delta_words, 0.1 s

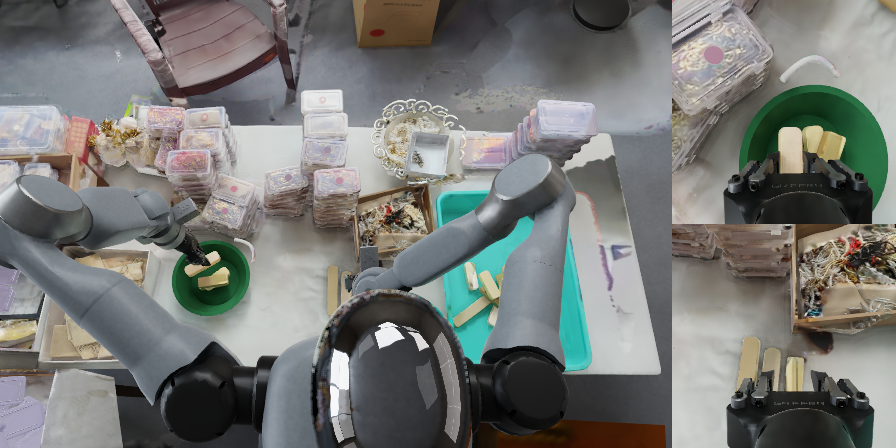R 80 1236 313, -4 95 32, 100 2 7, 44. L -328 1250 369, 22 97 -5, 52 -16 -84, 27. Camera 1329, 1 94 35, 100 -1 0

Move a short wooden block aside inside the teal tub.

R right 30 up 6 away 3 ccw 1 open 1 L right 3 up 17 near 1 tipaway 0 close 27
